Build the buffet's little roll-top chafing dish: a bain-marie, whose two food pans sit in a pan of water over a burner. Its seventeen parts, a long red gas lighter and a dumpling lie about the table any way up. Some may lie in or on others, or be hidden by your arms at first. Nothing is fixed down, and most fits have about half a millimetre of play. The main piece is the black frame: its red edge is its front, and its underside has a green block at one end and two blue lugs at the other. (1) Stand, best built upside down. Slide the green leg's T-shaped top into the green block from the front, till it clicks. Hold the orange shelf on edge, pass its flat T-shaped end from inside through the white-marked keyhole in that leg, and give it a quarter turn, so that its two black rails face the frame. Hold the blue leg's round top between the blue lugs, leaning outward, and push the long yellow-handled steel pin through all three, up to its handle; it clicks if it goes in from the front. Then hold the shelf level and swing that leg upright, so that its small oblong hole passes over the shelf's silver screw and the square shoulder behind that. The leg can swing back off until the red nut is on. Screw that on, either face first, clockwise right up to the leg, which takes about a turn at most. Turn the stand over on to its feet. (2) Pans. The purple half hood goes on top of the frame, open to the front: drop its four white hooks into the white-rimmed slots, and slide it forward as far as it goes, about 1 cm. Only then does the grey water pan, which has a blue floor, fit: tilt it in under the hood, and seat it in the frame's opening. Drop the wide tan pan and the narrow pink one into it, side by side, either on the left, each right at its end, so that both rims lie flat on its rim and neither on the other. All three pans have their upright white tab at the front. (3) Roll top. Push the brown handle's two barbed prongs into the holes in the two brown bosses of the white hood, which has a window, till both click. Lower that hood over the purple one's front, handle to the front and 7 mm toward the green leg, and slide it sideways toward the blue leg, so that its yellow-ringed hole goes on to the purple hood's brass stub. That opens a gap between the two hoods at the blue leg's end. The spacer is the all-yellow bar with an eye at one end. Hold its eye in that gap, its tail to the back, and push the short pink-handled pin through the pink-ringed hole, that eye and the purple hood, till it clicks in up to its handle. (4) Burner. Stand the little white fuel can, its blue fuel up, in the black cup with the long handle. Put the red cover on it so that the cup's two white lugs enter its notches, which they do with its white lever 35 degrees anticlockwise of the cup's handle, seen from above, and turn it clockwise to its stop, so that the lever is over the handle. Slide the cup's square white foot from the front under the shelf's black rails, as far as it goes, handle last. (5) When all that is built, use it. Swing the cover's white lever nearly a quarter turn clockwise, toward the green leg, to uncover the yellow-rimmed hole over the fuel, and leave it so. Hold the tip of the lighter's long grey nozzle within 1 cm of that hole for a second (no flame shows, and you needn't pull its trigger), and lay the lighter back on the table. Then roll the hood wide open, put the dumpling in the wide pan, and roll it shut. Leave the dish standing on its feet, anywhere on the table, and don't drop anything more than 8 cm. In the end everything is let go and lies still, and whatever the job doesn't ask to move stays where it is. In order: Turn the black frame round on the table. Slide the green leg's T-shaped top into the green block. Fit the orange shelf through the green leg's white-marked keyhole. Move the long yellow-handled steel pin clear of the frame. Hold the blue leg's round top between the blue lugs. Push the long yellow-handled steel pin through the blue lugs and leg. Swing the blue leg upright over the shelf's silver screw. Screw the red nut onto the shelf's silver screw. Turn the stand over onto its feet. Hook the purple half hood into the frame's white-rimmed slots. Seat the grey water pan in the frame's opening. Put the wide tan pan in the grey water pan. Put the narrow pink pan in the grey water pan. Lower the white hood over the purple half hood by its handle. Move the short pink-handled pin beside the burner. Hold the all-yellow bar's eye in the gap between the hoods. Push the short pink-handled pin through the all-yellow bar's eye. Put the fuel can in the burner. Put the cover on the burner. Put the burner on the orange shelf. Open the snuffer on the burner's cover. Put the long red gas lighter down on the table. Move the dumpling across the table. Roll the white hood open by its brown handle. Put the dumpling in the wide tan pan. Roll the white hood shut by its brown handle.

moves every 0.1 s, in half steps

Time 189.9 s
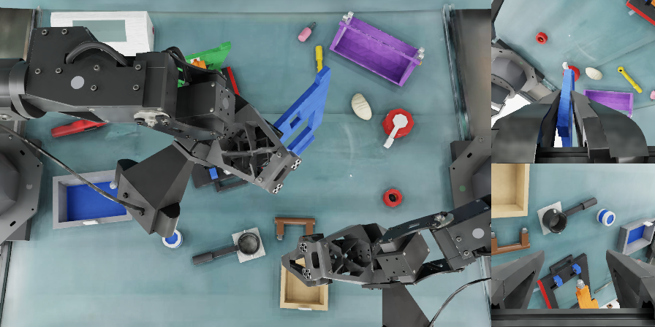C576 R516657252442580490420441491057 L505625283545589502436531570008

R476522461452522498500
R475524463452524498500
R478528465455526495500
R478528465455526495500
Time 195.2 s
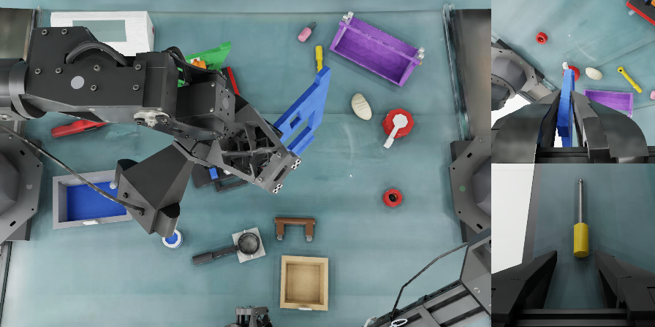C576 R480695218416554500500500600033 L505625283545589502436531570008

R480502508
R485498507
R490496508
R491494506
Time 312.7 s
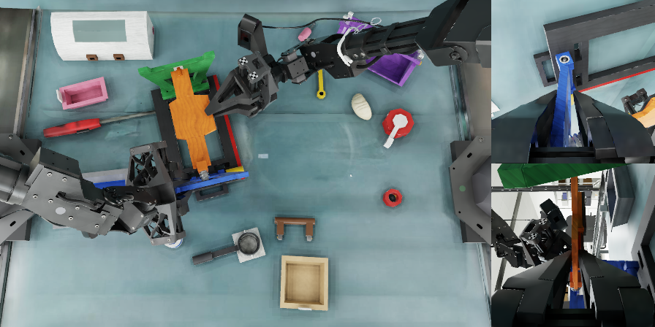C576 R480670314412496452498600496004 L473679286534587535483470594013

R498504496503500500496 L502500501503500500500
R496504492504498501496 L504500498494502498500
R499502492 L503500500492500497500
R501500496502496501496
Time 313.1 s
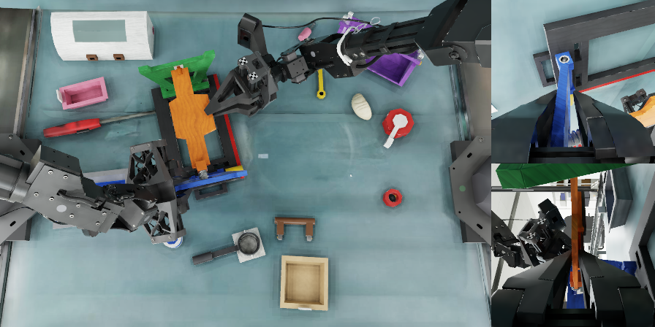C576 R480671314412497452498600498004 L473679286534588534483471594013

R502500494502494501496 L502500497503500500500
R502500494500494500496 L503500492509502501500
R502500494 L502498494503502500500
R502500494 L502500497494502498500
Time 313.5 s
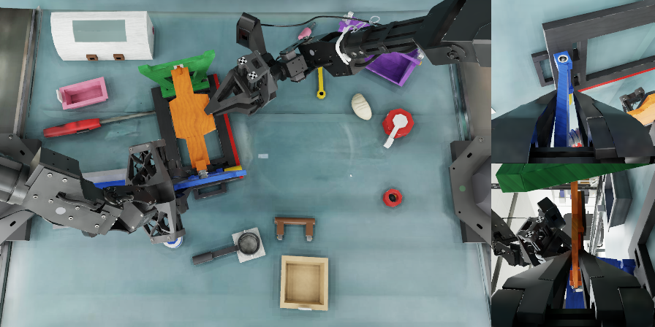C576 R480671314413497451497600498004 L473679286534587535483469594013

R499498492500500500496 L503500495492502497500
R499500492 L503498495494502498500
R499498492 L503498495
R501498491 L503498495
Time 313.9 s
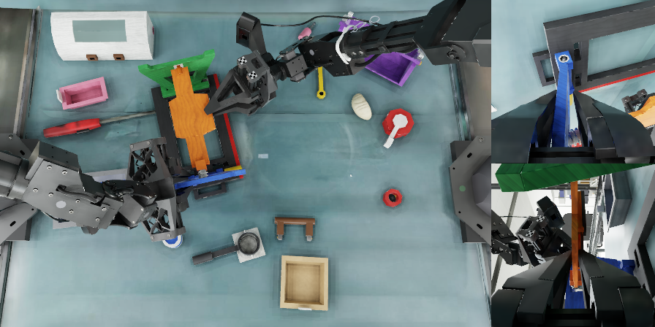C576 R480671314413497451497600499004 L473679287534588532483472594013

R501498491 L502500494
R501498491 L502498494
R501498491 L502498494
R501498491 L502498494
R501498491 L502498494
R501498491 L503498495
R501498491 L502498494
R500498493 L503498495
R501498491 L502498494
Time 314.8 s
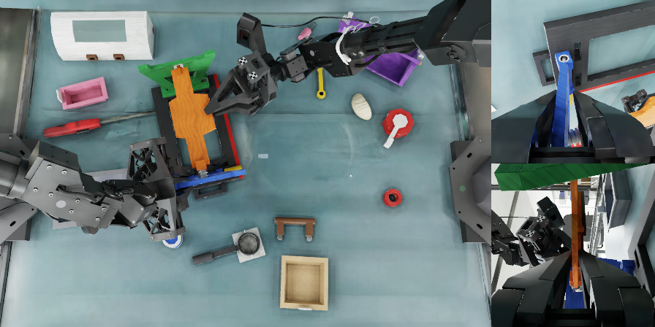C576 R480671314412497452497600498004 L473679287534588532483472594013

R500498493 L502498494
R500498493 L502498494
R500498493 L502498494
R500498493 L502498494
R500498493 L503498495
R499498494 L502498497
R500498493 L502498497
R499498494 L502498497
R501500496 L502498497
R501498496 L502498497
R501500496 L501498496
R499498494 L501500496
R499498494 L501500496
R499498494 L501500496
R498498496 L501498496498500499500
R497498498 L500498497497500498500
R497498500501498498496
R498498503500496497496 L498502499496500499500
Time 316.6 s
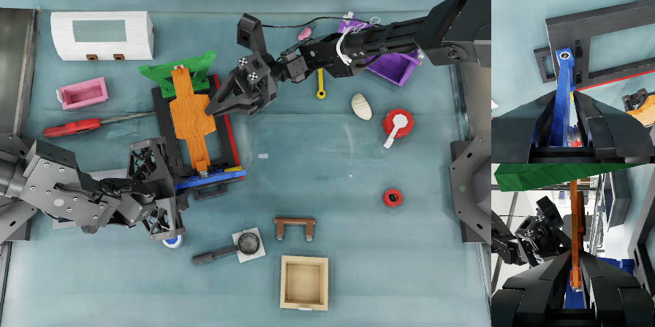C576 R480671314413498451498600498005 L473678286536588531482474595013

R498498503 L499502502
R497496505 L497502500494500501500
R497496508 L497504493494502501500
R494496508500502503496 L496504495494500501500
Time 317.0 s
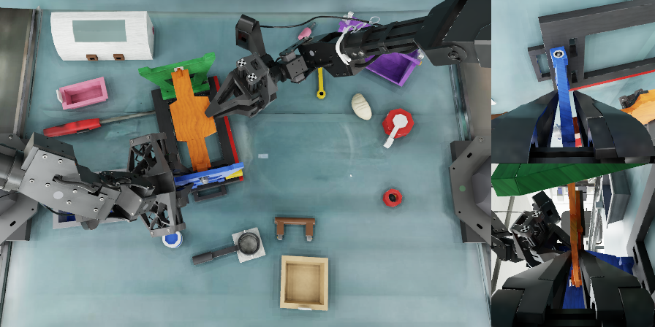C576 R480671313414499450500600498005 L473678287536589529482476595013

R494496505500504503496 L496504495496500499500
R495496507 L496506495496500499500
R495496507 L498506496494502501500
R497496508 L498504496
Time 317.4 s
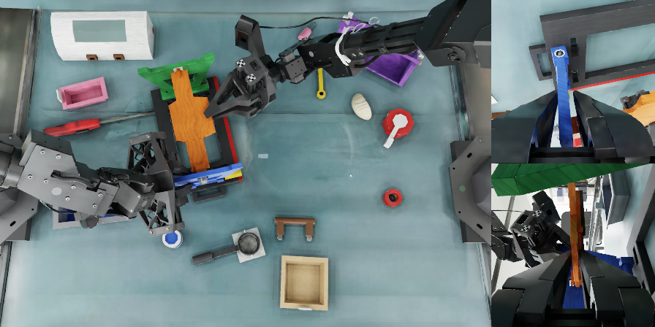C576 R480671313413498450499600498005 L473678287537589527482478596013

R499496509 L498504499494500501500
R499496509 L497504498
R499496509 L497504498
R499496509 L497504498
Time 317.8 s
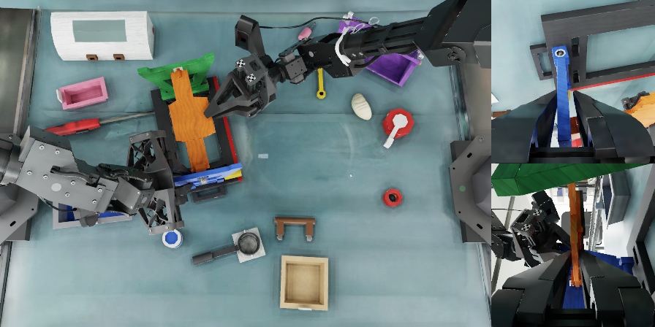C576 R480671313413498450499600498005 L473678287537589525482480596013

R499496509 L497504498
R499496509 L500504497
R499496509 L500504497
R499496509 L500504497
R500498507 L500504497
R500498507 L498504496
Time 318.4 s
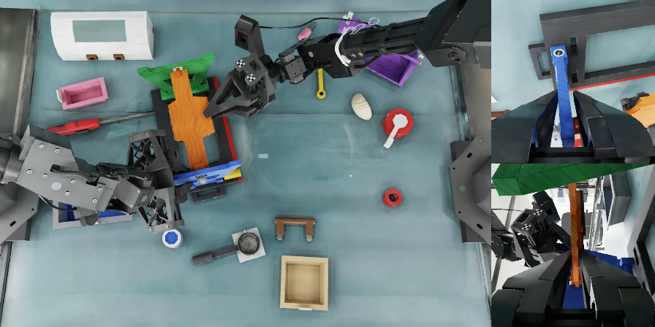C576 R479671313413498451499600498005 L473678288537590525482480596013

R501498506 L499504494
R501498506 L499504494
R501498506 L499504494
R500498507 L499504494
R500498507 L499504494
R501500506 L499504494
R501500508 L498504496
R501500506 L498504496
R501498508 L499502494
R501498506500500497496 L500502497498500499500
R499496504 L500502497496500499500
R499494502499500494496 L497504498
R497494500499502494496 L496504502496500499500
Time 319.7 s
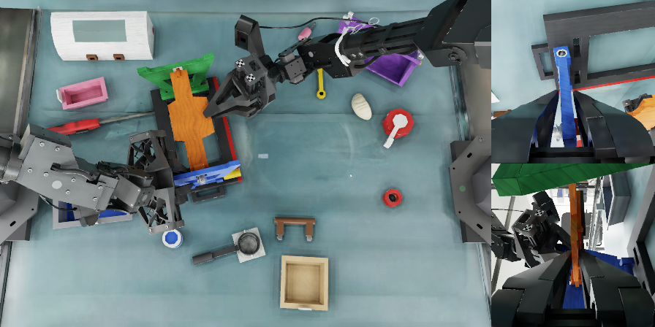C576 R479671313413499451500600498005 L473678287537590523482482597013

R497494500499504494496
R497496498 L498500503494500498500
R498496499 L499498502494500498500
R501496498 L499496502495500497500
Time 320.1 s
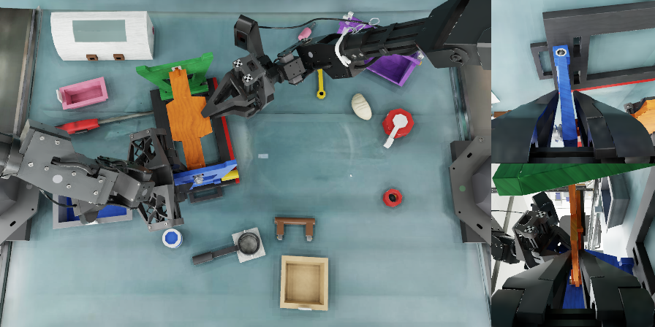C576 R478671313412500452501600498005 L473679288537590521482485597013

R503496500 L499496502495500497500
R504496501
R504496501500498497496 L499496502496498499500
R506496502 L497496500496500499500
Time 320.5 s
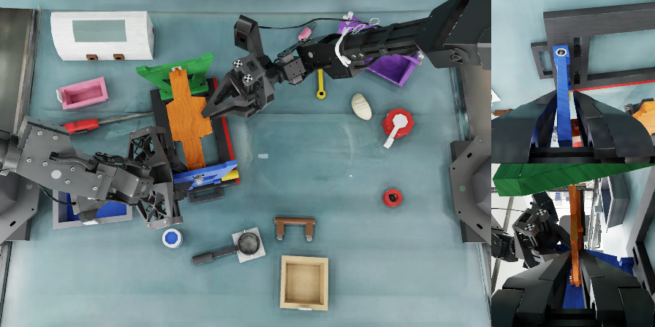C576 R479671313412500452501600498005 L473679288538591519483487598013

R503496502 L499496502494500498500
R500494503 L499496502495498497500
R502494504
R502494504
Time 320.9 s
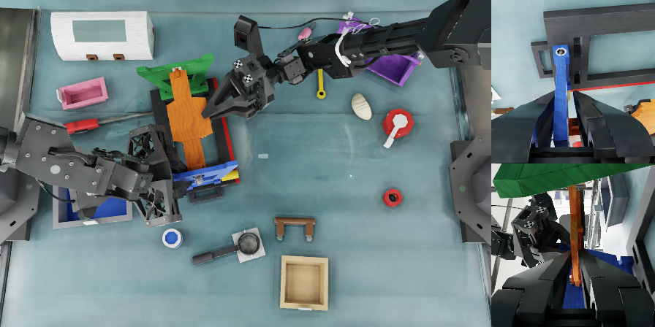C576 R479671313413500451501600498005 L473679288538591517483489598013

R502494504
R502494504
R502494504
R502494504
R502494504
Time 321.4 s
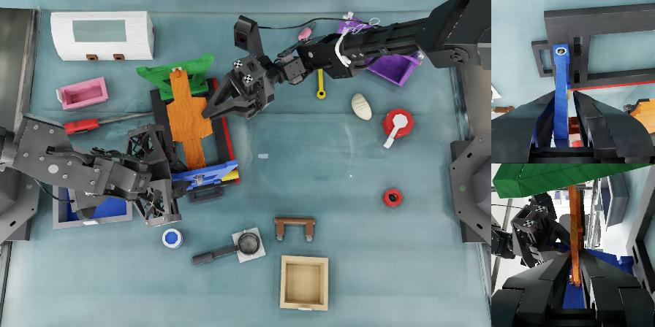C576 R479671312413500451501600498005 L473678288539591517482489598013

R502494504
R502494504
R502494504
R502494504
R502494504
R502494504
R502494504
R500494503498502499496
R499496502 L500502500497502500500
R496496499497506500496 L500500500
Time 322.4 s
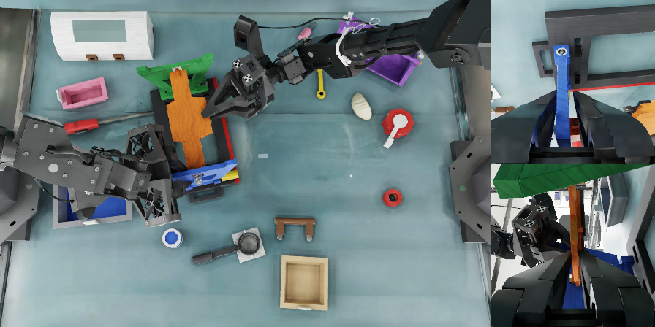C576 R479671313413501452502600498005 L473678288539591516482490598013

R495498497496506499496 L500500503496500499500
R498498496
R501498498500500500496
L502498501498502499500
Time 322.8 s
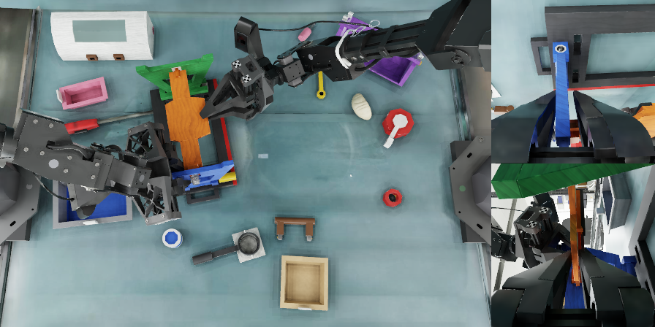C576 R478671312411500453502600496005 L473679288539591515481492598013

R504500501500496500496 L502498501497502498500
R503498500
L499500502496500499500
R498500503500502500496
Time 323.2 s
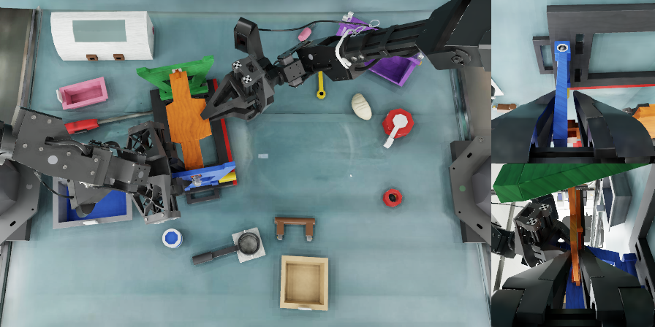C576 R478671312412500452502600496005 L473678288540591512482495598013

R498500503
L499500504498500499500
L499500504
hold
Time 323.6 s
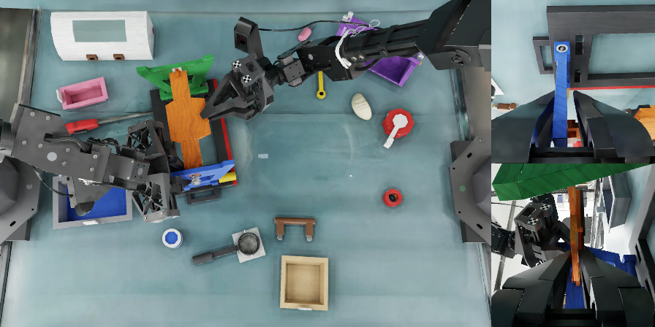C576 R478671312412500453502600496005 L472678288540591511482496598013

hold
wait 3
R498500499500502500496 L500498503497500500500
R497500498500504500496
R497500498
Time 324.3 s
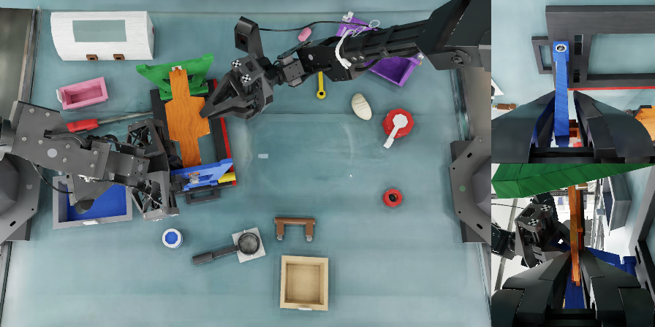C576 R478671313411500454502600496005 L472678289540591510482497598013

R497498493499502502496
R499498494 L503498500498500499500
R501498496
R499498494 L503498502497500498500
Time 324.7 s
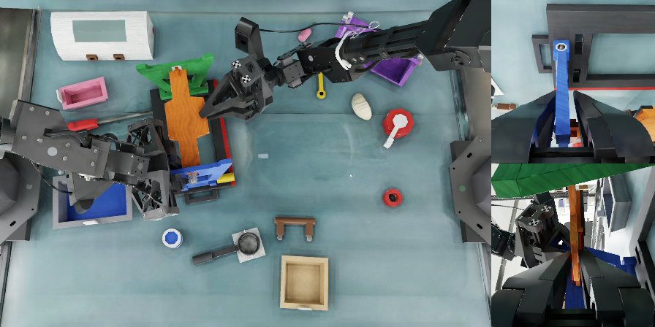C576 R477671313411499455501600495005 L472678289540591509482498598013

R499498494 L503498502
R497498493
R497498493500502500496 L503498502497500498500
R497498493
